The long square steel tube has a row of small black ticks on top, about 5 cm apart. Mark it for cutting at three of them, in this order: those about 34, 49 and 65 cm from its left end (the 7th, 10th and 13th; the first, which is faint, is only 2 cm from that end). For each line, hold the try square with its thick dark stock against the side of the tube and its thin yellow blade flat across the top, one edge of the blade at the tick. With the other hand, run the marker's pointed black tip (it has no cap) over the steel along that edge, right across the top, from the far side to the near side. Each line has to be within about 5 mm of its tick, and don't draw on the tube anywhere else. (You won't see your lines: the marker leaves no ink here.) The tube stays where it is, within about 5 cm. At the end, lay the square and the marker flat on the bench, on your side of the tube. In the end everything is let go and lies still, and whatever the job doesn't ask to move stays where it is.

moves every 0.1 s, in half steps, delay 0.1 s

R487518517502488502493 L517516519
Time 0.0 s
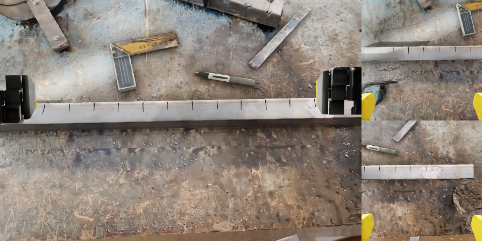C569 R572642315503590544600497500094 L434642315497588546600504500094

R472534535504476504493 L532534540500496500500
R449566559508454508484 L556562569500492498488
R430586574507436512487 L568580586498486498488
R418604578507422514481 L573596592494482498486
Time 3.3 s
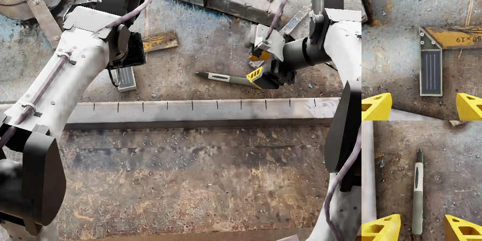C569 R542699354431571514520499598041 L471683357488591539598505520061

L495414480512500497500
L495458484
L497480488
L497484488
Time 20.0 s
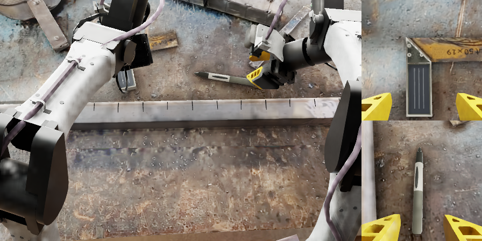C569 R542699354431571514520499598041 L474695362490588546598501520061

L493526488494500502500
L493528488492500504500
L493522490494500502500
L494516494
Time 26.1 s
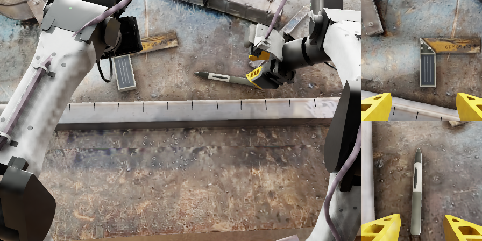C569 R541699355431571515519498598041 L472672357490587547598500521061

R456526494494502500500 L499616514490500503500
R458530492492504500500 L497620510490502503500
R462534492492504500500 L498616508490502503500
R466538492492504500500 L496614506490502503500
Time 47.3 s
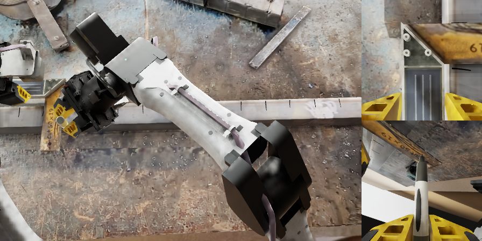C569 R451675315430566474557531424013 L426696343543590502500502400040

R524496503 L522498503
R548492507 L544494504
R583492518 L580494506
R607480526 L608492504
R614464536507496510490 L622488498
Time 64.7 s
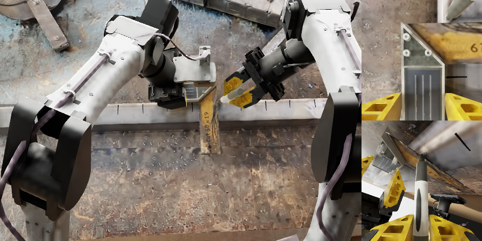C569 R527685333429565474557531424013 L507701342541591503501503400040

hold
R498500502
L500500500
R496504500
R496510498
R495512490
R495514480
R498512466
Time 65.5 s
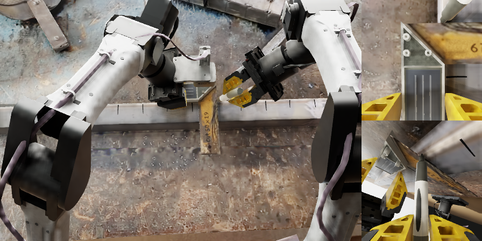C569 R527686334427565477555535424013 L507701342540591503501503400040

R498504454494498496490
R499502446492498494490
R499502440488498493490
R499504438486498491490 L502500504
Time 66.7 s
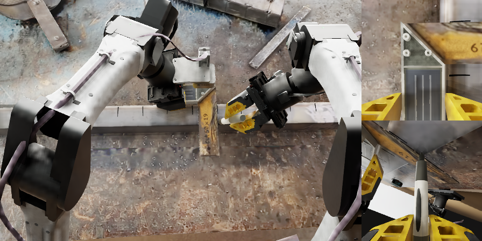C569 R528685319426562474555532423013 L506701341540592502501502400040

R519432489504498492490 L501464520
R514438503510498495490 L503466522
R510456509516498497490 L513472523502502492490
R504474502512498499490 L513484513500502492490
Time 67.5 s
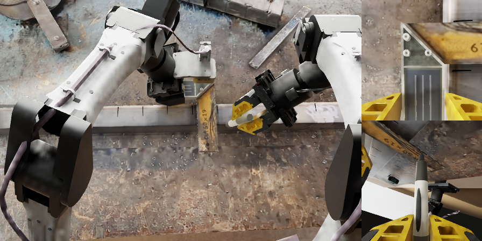C569 R530678318428564472556530423013 L506698343537593502501502400040

R500484500506500498490 L510490503498502492490
R500492500 L506496500
hold
hold
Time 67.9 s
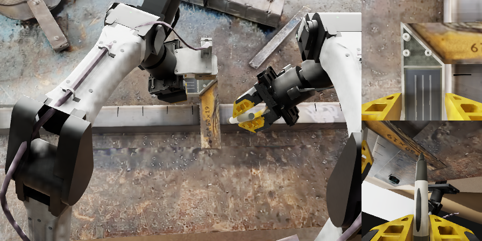C569 R530676318429565474557532424013 L507697343540591501500501400040

hold
hold
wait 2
R515492479504500492490 L495488482500494502490
R530484458509502484490 L492478462500488502490
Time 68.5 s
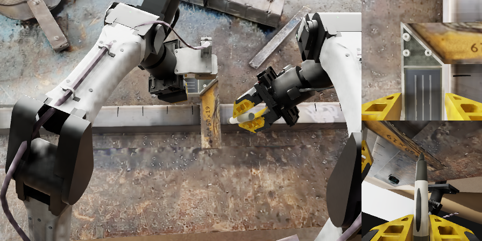C569 R531676317429566475557532425013 L507696343541591501500501400040

R531490438526504457490 L478466427500480502490
R526504429540504432490 L465448404502474502490
R517528437545508414490 L454444393504470500490
R517548443541514406490 L448456393504468500490
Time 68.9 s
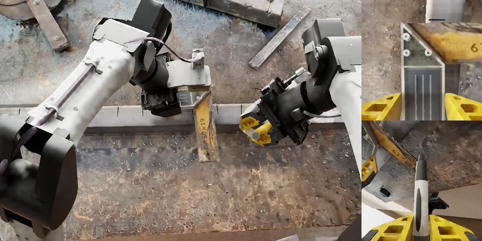C569 R532671307449586495567536435013 L502691331541591504510500400040

R528576457541522402490 L438488393500468504490
R542590470543528400490 L431510396498468506490
R553598483551532399490 L429538406498466506490
R562600497560532397490 L430556414500466504490
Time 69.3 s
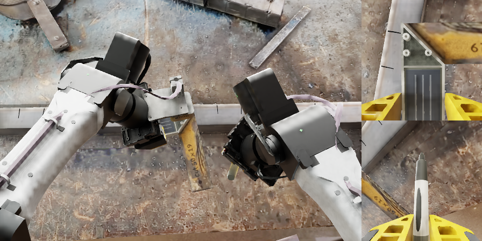C569 R529682298491598518580518443013 L493690314540591510523501403040

R572614510565530401490 L442584431498466506490
R579626520567528405490 L449602443496466506490
R573610518550524431490 L464596462494472506490
R559582515536516458490 L472578468494476508490
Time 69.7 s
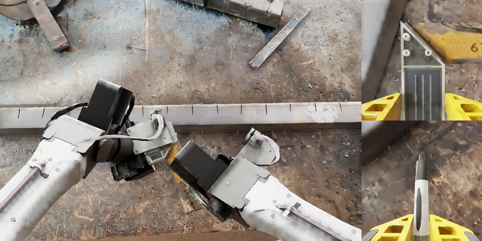C569 R535705297535584541579497438013 L487704305538591515536500407040

R539542514525510479490 L481550483498484506490
R530528504515504483490 L483540485498488506490
R524520499509502484490 L485532485496492506490
R520516499505502488490 L487530485496494506490
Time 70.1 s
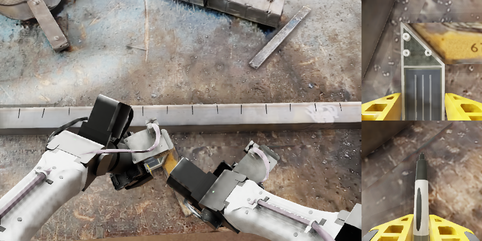C569 R538710299540579547576500435013 L486708305537591518541501409040

R518514497505500488490 L487526485498494506490
R518512497503500488490 L487522485498496506490
R520512495503500488490 L487520483496496506490
R518512495503500488490 L487520485498496506490
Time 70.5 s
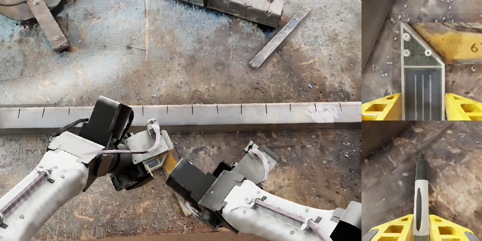C569 R538710300541578547576500435013 L486709305537591517541501409040

R518512495503500490490 L487520485498496506490
R514508497502500492490 L489514487498496506490
R508502498 L494506496
L494504498
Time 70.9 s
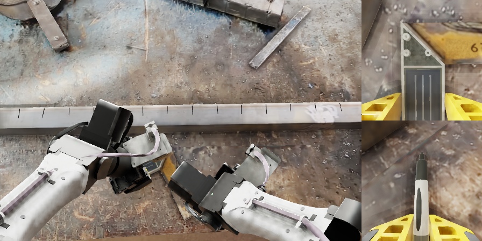C569 R540711299544576548576498435013 L485711304536592517542500409040

L494504498
L494504498
L494504498
L496502498
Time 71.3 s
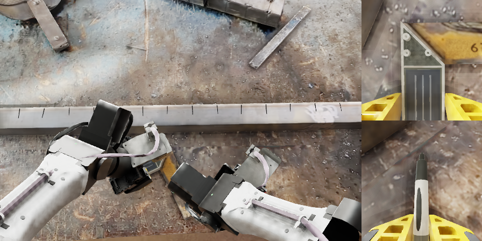C569 R540711299544576548576498435013 L485711304536592517543500410040

L496502498
L496502498
L496502498
L498502498
L498502498
L498502498
L498502498
L498502498
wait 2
R500502500500500500525 L498502498500500500518
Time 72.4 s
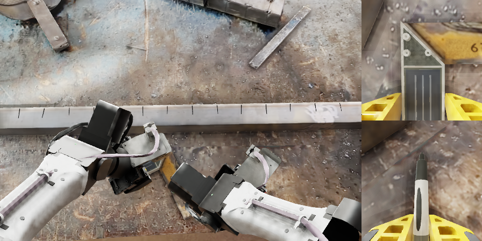C569 R540711299544576549576498435016 L484711304535592518543501410040

R500502500500500500525 L498502498500500500518
R500500500500500500517 L500502498500500500516
L512490507502502494500
L512490509502502494500
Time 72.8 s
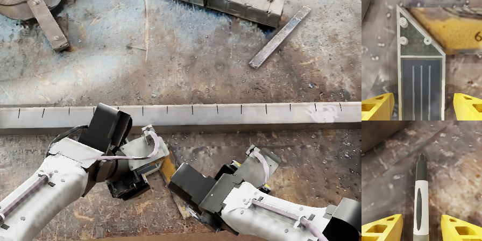C569 R540711299544576549576498435036 L482713302532593517544501410056

L512490509502502494500
R500486500 L512474509502502494500
R500470500 L512458509502502494500
R496434500 L508422508504502494500
R484398505506500506500 L507390514508502492500
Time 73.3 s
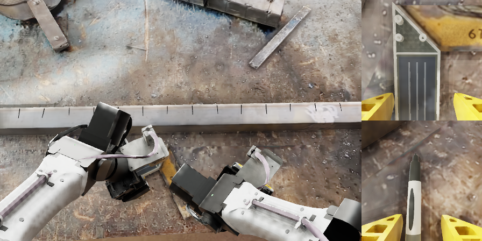C569 R543709297548575546576491435036 L482709301531594513544498410056

R471382513509500513500 L503378516510502493500
R469386510509502515500 L501380516512502493500
R478424509507502512500 L499420514510502495500
R481460509507502512500 L503454514510504495500
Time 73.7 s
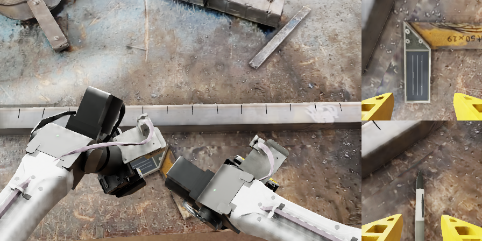C569 R540693297546575547576494435036 L482693301533593516544500410056

R488480505506502508500 L503480510506504496500
R492484504504502506500 L502484506
R492484504504500506500 L502484506
R492484506504500506500 L504484508
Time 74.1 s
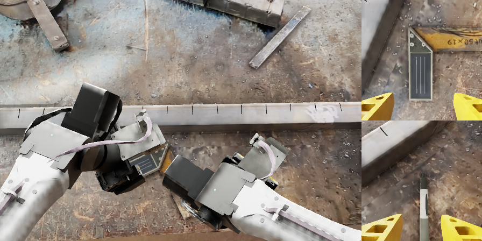C569 R540692298546575548576495435036 L482692301533593516544500410056

R492486506504500506500 L504486508
R494490504 L504488506
R498494500 L502494502
L500496502
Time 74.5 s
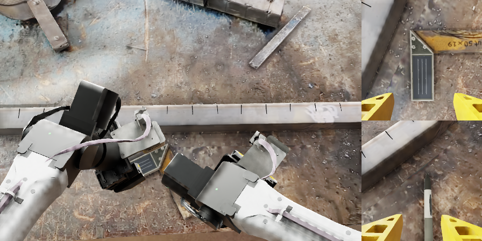C569 R539690298544575549576498435036 L482690302534592517543501410056

hold
hold
hold
hold
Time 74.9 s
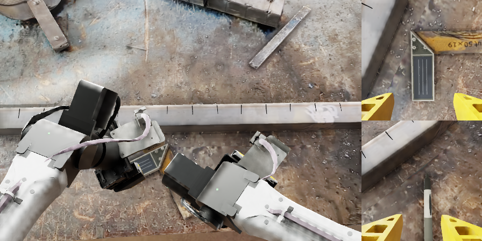C569 R539690298544576549576498435036 L482690302535592517543501410056

hold
hold
hold
hold
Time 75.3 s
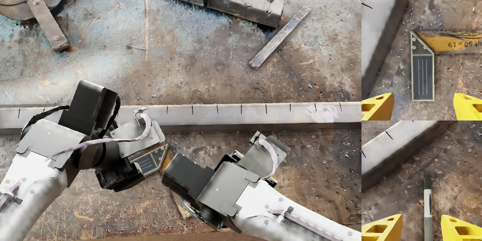C569 R539690298544576549576498435036 L482690302535592517543501410056

hold
hold
hold
hold
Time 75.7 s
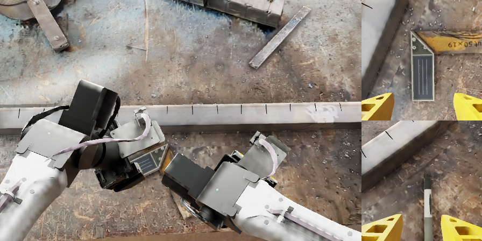C569 R539690298544576549576498435036 L482690302535592517543501410056

hold
hold
hold
hold
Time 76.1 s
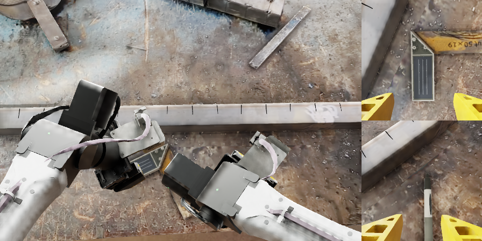C569 R539690298544576549576498435036 L482690302535592517543501410056

done
